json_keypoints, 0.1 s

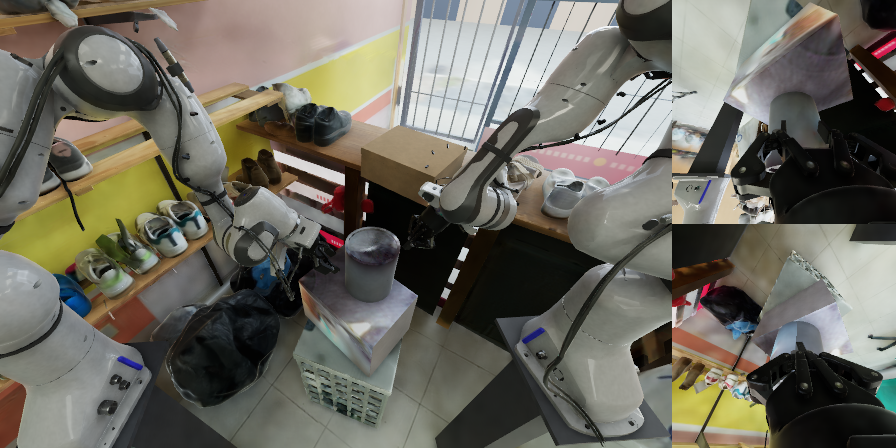R 354 -244 -43, 5 44 -89, -99 -12 -12, 0. L 315 -9 -52, 7 -56 -83, 99 11 1, 61. Camera -235 0 624, 73 -3 -69, -6 -100 -2
{"right": {"points": [347.4, -297.2, 64.7, 363.4, -242.7, -41.5, 343.7, -245.2, -43.9]}, "left": {"points": [306.2, 58.2, 47.3, 354.7, -4.4, -51.4, 274.6, -13.5, -52.1]}}

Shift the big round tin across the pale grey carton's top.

{"right": {"points": [345.2, -296.6, 64.8, 360.8, -242.5, -41.7, 340.7, -245.0, -44.0]}, "left": {"points": [306.5, 57.5, 46.7, 355.1, -4.6, -52.4, 274.8, -14.1, -52.9]}}
